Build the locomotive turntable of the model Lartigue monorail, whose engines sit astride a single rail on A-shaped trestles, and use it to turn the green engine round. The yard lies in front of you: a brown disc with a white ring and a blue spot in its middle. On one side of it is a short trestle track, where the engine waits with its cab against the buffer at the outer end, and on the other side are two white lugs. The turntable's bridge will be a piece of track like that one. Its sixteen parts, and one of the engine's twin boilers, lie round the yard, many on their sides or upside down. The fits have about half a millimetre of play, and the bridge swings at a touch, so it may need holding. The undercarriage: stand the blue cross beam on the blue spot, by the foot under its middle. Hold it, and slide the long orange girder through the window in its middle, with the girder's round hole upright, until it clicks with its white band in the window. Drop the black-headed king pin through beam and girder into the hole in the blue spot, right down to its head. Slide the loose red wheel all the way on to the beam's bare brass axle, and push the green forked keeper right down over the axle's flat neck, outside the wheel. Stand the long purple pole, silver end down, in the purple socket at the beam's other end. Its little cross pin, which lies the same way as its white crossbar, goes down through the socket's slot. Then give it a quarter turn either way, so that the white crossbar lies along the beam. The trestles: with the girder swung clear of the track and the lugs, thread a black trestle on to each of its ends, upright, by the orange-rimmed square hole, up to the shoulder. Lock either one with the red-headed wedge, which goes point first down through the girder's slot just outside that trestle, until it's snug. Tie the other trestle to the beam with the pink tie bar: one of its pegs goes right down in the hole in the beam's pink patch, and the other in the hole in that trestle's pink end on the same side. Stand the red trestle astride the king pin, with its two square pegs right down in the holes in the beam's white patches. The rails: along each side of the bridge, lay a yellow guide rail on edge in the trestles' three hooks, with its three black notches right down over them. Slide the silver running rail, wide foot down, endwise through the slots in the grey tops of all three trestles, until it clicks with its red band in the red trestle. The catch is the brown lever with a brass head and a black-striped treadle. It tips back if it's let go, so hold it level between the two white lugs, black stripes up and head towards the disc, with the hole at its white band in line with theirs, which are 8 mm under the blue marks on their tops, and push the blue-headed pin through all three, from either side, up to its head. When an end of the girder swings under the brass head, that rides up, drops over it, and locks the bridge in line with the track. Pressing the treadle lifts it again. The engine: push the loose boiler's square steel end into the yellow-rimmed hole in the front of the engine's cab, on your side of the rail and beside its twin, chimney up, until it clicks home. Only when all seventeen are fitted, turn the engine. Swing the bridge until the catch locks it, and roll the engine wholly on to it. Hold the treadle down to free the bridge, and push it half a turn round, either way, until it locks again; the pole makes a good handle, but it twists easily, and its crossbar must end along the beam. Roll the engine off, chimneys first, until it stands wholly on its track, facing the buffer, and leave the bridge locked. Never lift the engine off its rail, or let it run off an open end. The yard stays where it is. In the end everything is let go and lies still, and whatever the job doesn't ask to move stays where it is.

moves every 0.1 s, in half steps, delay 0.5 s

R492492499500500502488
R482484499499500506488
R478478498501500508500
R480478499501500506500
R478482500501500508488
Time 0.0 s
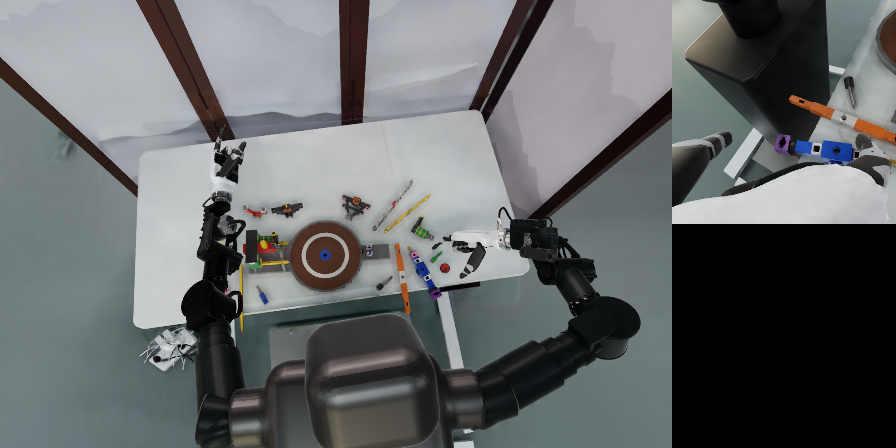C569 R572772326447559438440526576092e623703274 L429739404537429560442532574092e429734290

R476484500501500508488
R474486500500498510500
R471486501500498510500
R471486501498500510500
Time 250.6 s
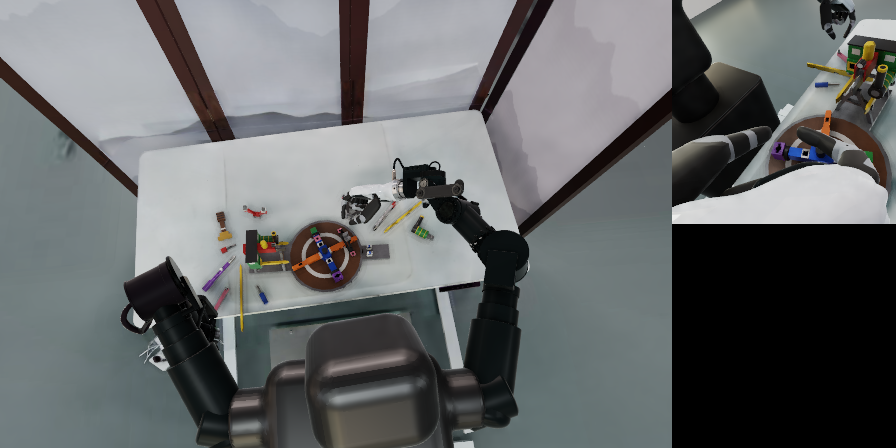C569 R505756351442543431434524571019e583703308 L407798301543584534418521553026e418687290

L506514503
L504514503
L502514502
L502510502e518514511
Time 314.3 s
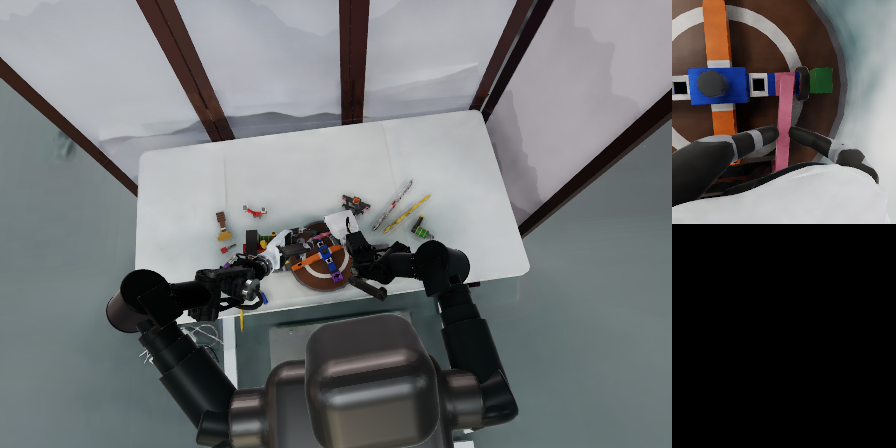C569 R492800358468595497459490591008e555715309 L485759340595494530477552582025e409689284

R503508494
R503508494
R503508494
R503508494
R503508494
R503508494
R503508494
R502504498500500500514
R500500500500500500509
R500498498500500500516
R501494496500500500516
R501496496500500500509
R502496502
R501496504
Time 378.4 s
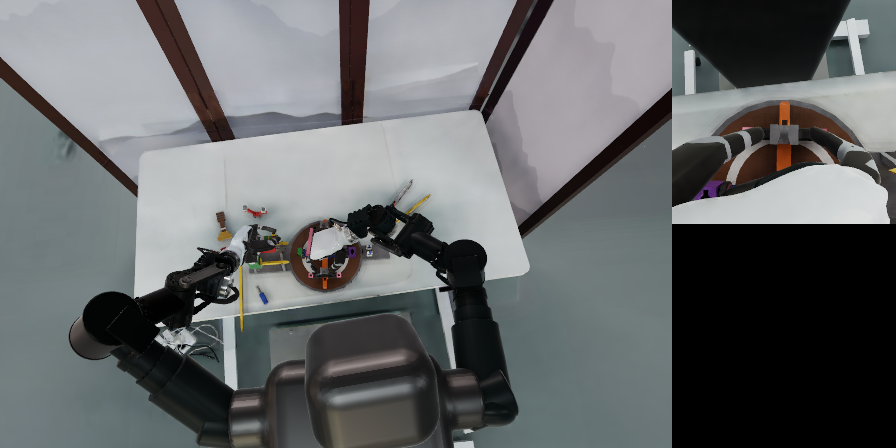C569 R489786325502586449400501498035e568720308 L459754340588529537454541578026e405673271

R502488502 L473506502498502510500
R502490502 L475506502498502510500
R508490501 L477508502501500508500
R514490500500502500500 L477512502501502508500
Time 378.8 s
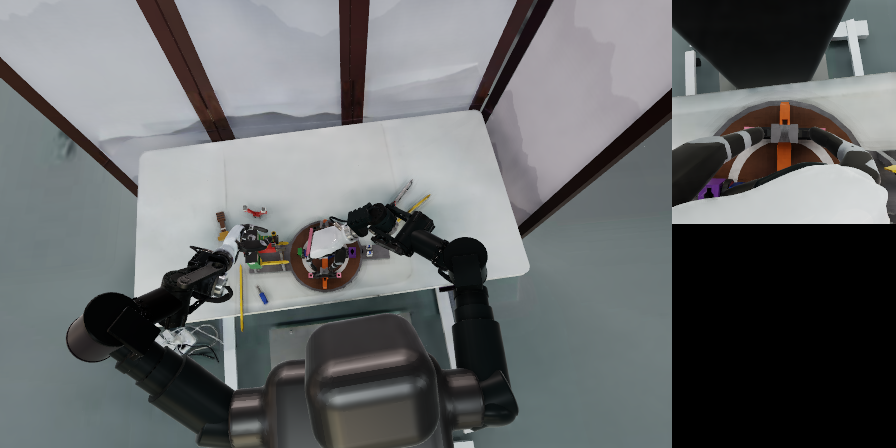C569 R489784326502586449400501498035e568718309 L453756341586535536452538579026e406671270

R518490503 L475514502500502510500
R518490503500504500500 L474516500498500510500
R518490503 L474516500499502508500
R520492503500504500500 L474516500499502508500
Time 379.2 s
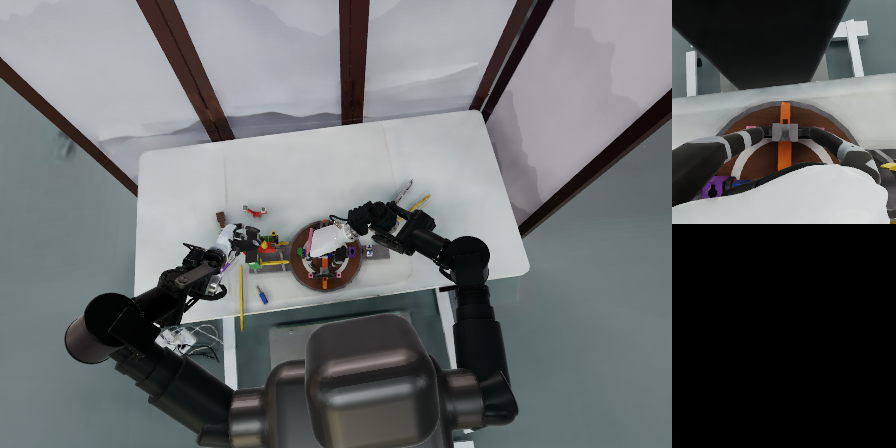C569 R490782326502586449400501498035e569717309 L448757341584541535450535579026e406670270

R518490503 L476516500498500510500
R512494502 L484510501499500506500
R506498503 L484514499499502506500
L480518499499502508500
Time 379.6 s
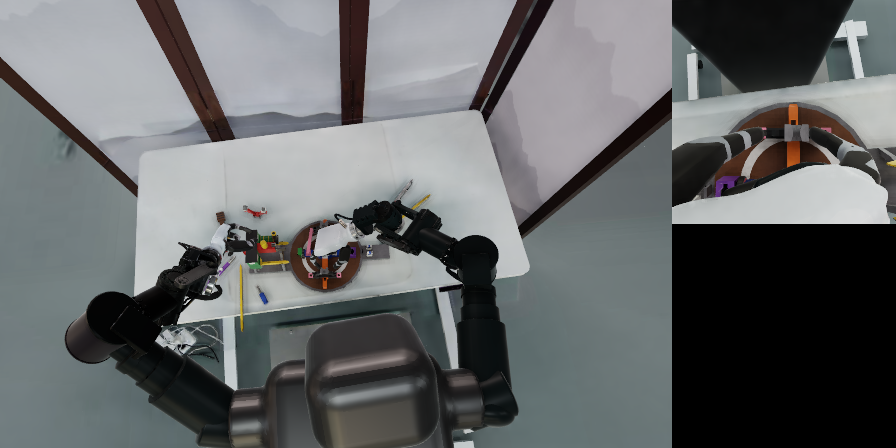C569 R493780326501586449400501500035e573715309 L443760341582547534449532580026e407670270

L478520500499502508500
L477520502501502508500
L478522500499502508500
L476522498499502508500
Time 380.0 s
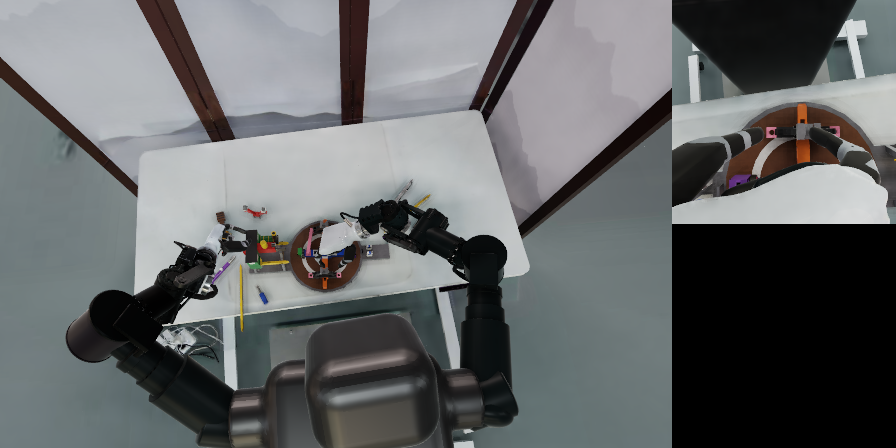C569 R495779326500586449400501501035e576714309 L439762342579551533448529580026e407671271

L478520500499502508500
L486514500499500506500
L486516500499502506500
L482520499499502508500
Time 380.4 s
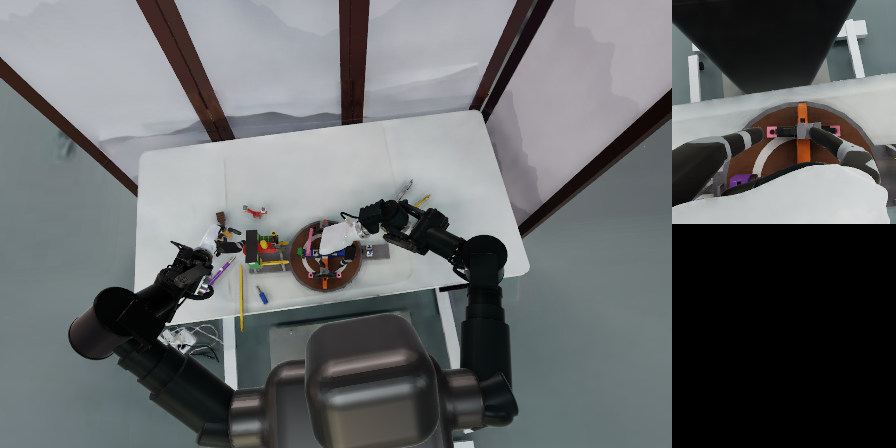C569 R495779326500586449400501501035e576714309 L434766342577555532447526581026e407672272

L480524499499502508500
L480524501501502508500
L478524500501502508500
L480524499499502508500
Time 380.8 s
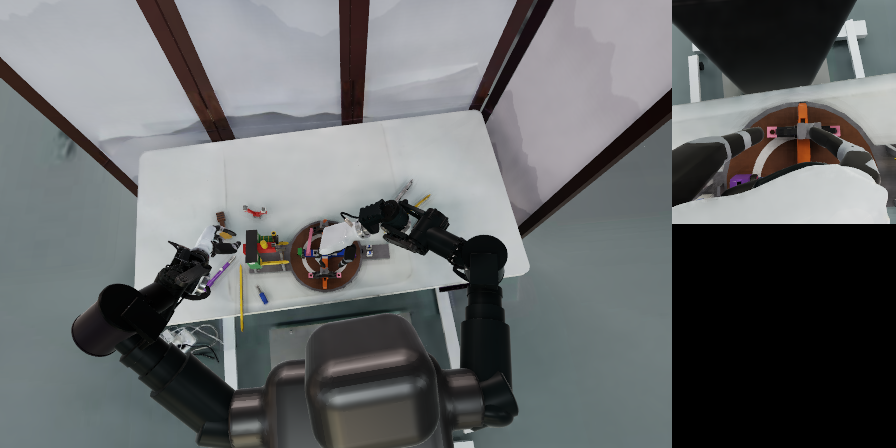C569 R495779326500586449400501501035e576714309 L430769342574559531447524581026e407673274

Re500490502 L480524499499502508500
Re498490502 L488518500499502506500
L488518500499502506500
L484522501499502508500
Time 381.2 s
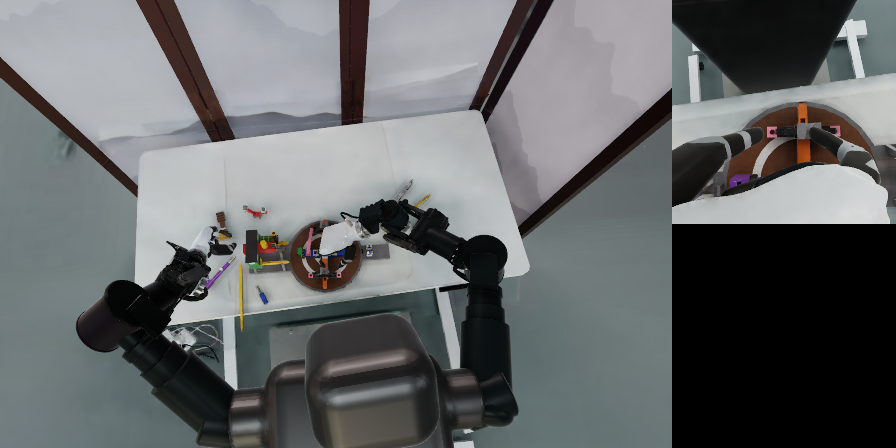C569 R495778326500586449400501501035e576714309 L426773343571563530447520582026e408675276

L482526499499502508500
L482528499499504508500
L482528499499502508500
L482528499499502508500
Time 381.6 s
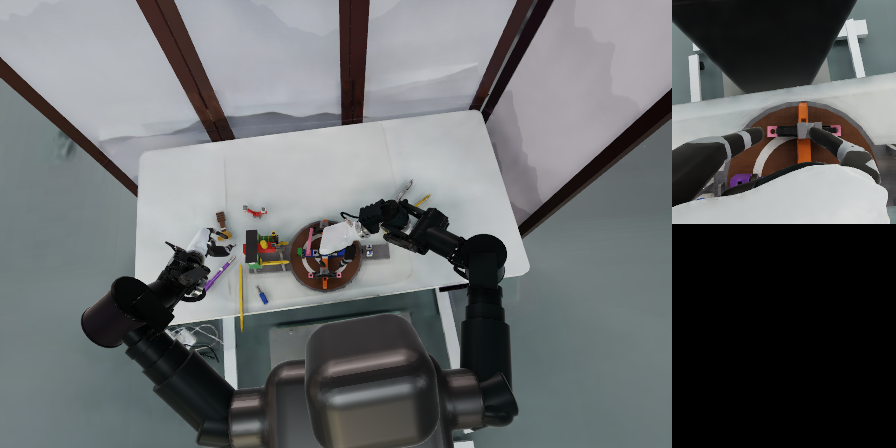C569 R495778326500586449400501501035e576713309 L423776343569566529447518583026e408677278

L484526499501504508500
L488518500499502506500
L490520498499502506500
L488526500499502508500
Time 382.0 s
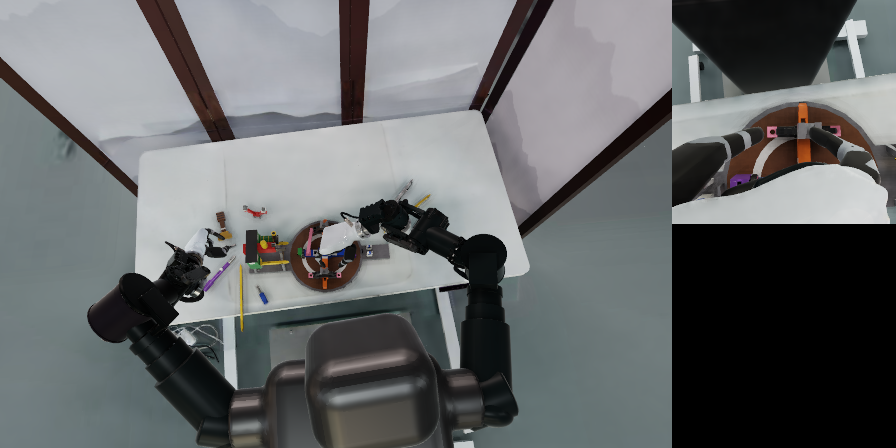C569 R495779326500586449400501501035e576713309 L419781343566570528448515584026e409680280

L488530500499502508500
L488530500499504508500
L488530500499504508500
L488528500501504508500
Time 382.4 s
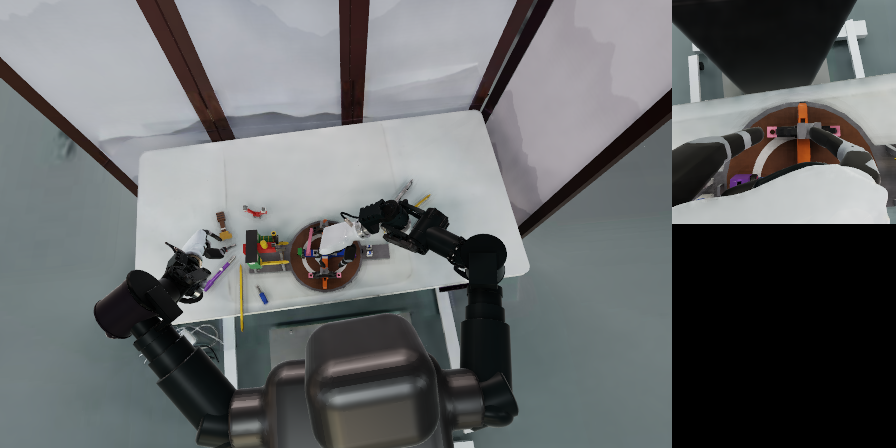C569 R495778326500586449400501501035e576713309 L416785344563573527449512585026e409683282

L488528500501504508500
L492520499
L496520501499502506500
L495522503499504508500
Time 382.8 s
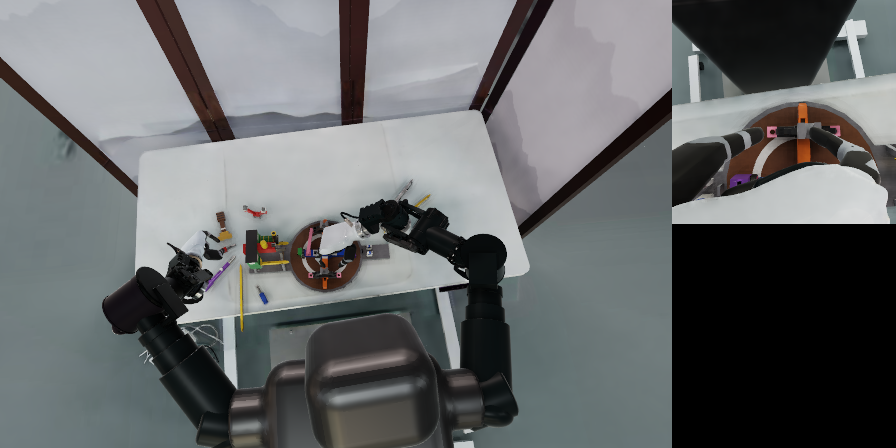C569 R495778326500586449400501501035e576713309 L413790344559577526450510586026e410687284

L498526502499504506500
L496524501499502506500
L496522499499504506500
L498518500501504506500
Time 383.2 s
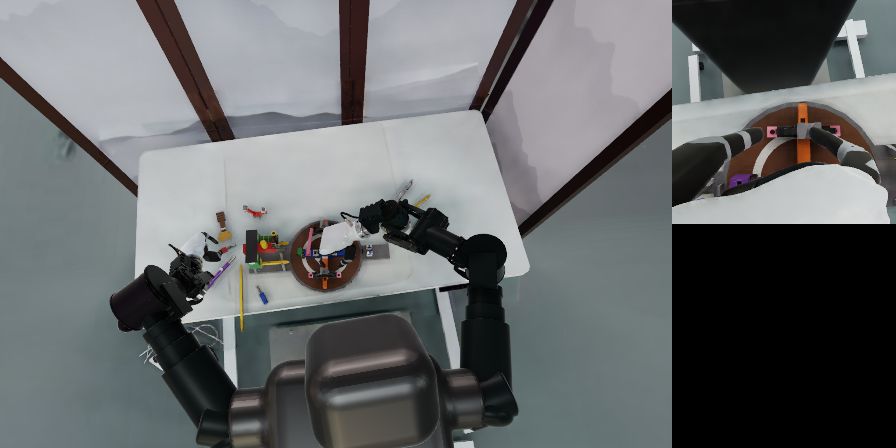C569 R495778326500586449400501501035e576713309 L411794345555579525451507587026e411691286

L498516500501502506500
L498516500
L498516500499502504500
L498514500e515510510
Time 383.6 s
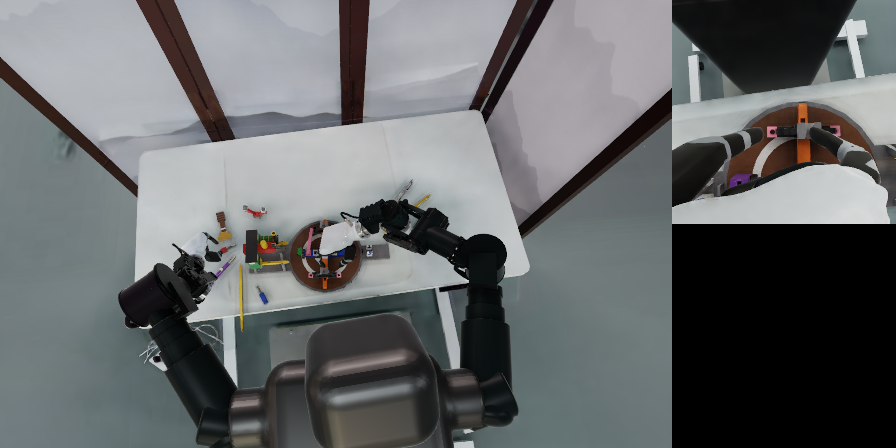C569 R495778326500586449400501501035e576713309 L410798346552582524452504588026e413695288

L500510500
L504508501499502504500
L504510501
L502510500
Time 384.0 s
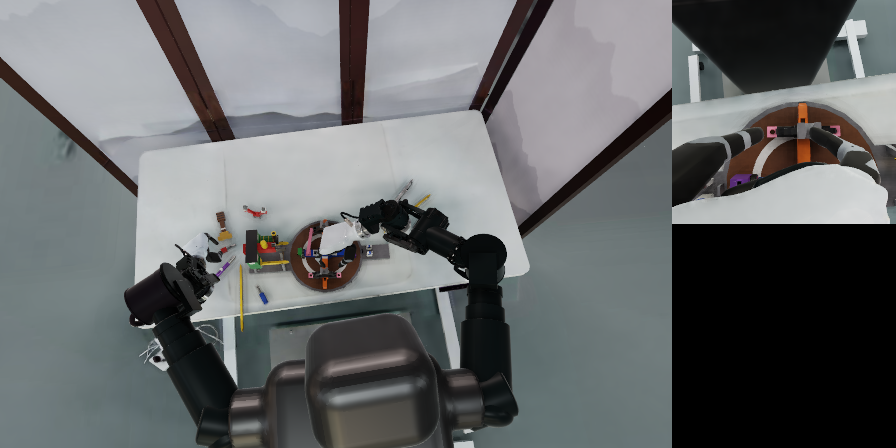C569 R495778326500586449400501501035e576713309 L409801346549584524454502589026e414697289

L502510500500502502500
L502510500
L504510501499502504500
L504510501
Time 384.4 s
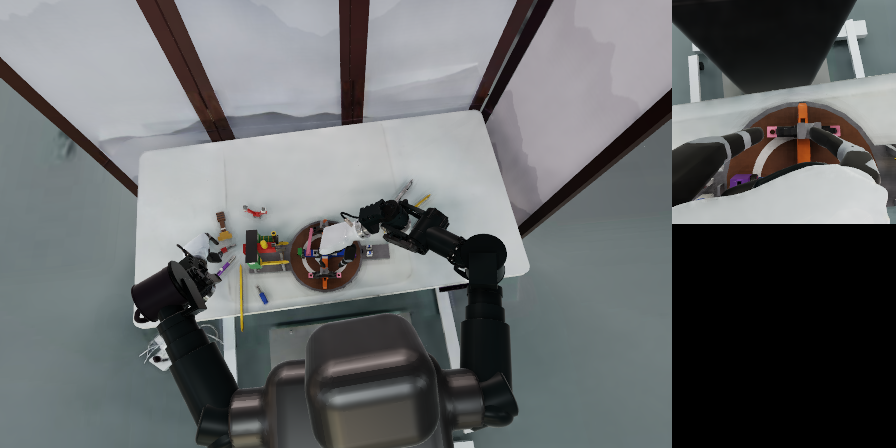C569 R495778326500586449400501501036e576713309 L409803346548585524454501589026e416699291

L504510499
L502510498500502502500
L502510500
L504510501500502502500e517510509
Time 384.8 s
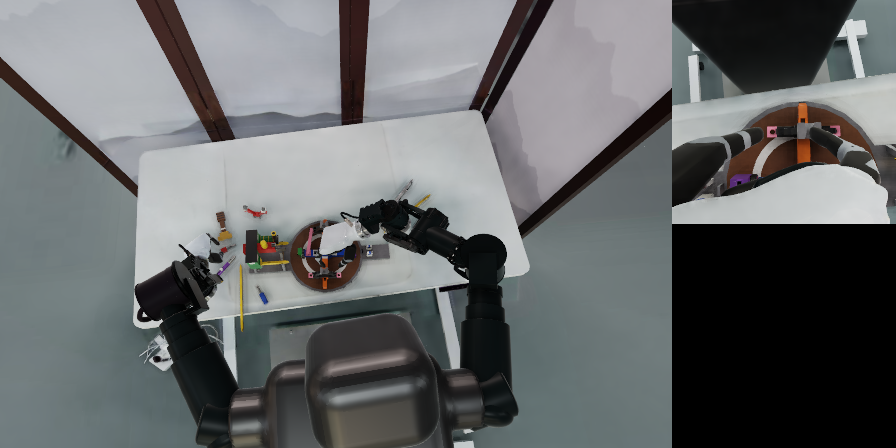C569 R495778326500586449400501501036e576713309 L409804347547585523455500589026e417700291

L504508501e515506508
L506504501
hold
hold
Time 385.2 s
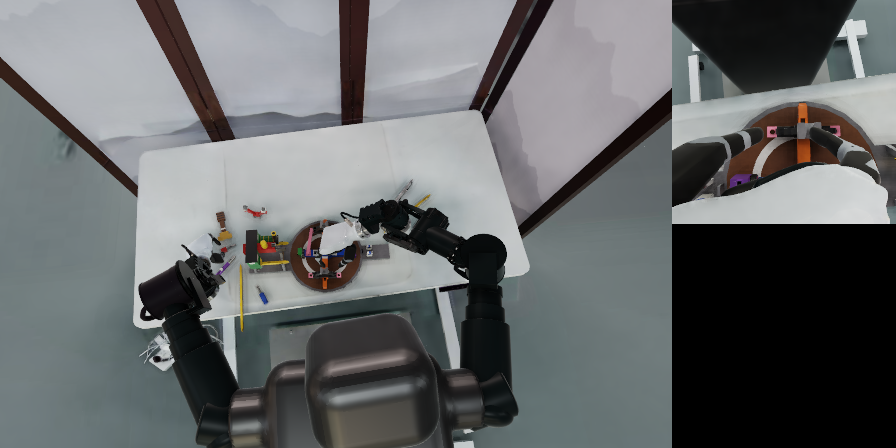C569 R495778326500586449400501501036e576713309 L409806347546586523456499590026e418702292

hold
L504508501
L504514501500504500500
L506516499500506500500
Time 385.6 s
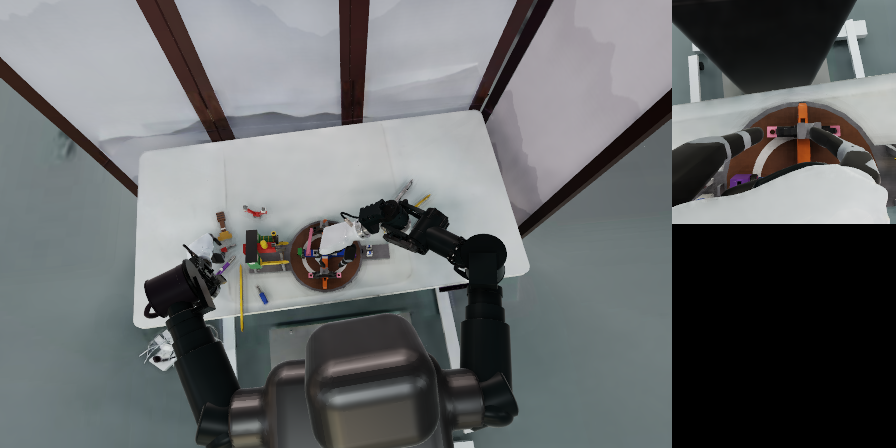C569 R495778326500586449400501501036e576713309 L410806347545586523457499590026e419703293

L504516499498506502500
L504514501
L504512501500502500500
L500510498500502500491
L500508500500502500491
L500504502500500500489
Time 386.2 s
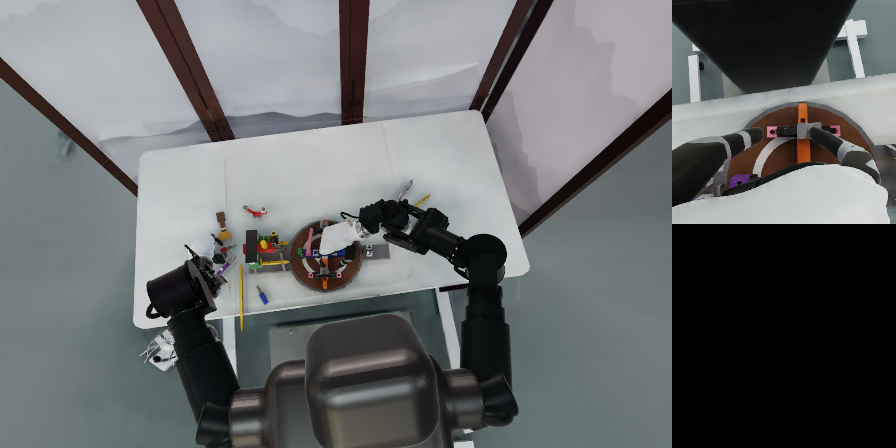C569 R495778326500586449400501501036e576713309 L410809347546586521459499591026e419705293

L500504500500500500493e513504506
L500502500500500500488e513502506
L504502501498500500490
L504502501498500500491
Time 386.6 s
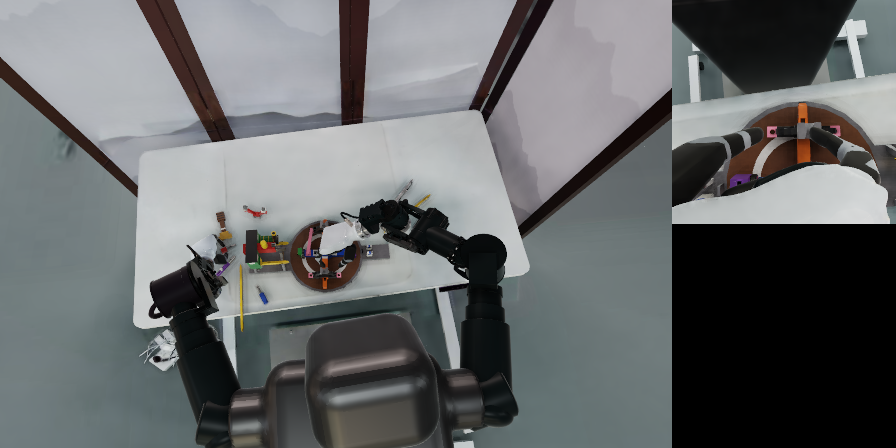C569 R495778326500586449400501501036e576713309 L411811348546587520461499592022e420707293

L502502498500500500491
L502502498500500500491
L500498498
L500492498
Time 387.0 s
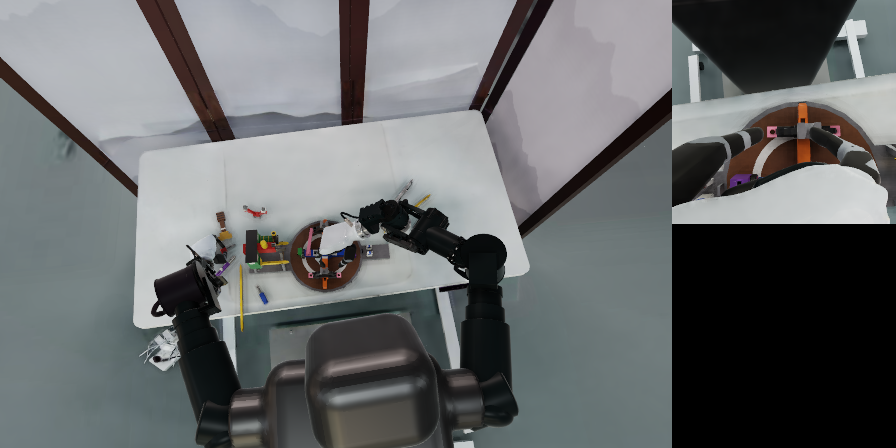C569 R495778326500586449400501501036e576713309 L410811348546587521461499592013e421707294

L500486500
L497478504
L495484503
L495492503
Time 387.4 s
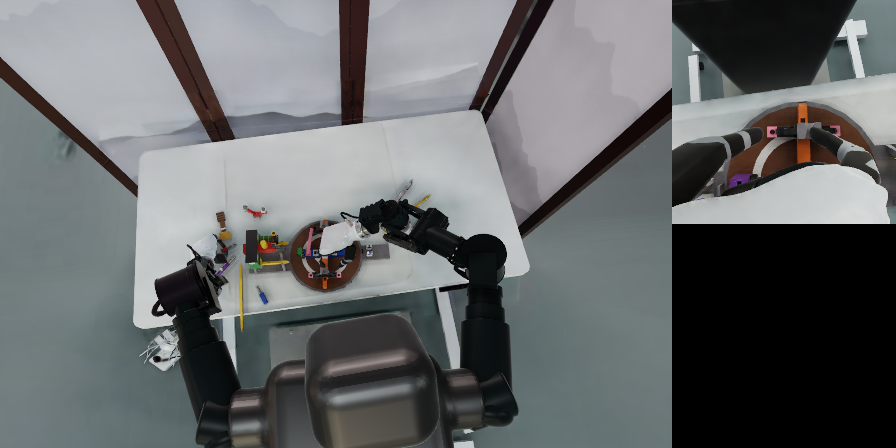C569 R495778326500586449400501501036e576713309 L411811348546587520461499592013e422707294

L496496501
L498498502
L498498502
hold
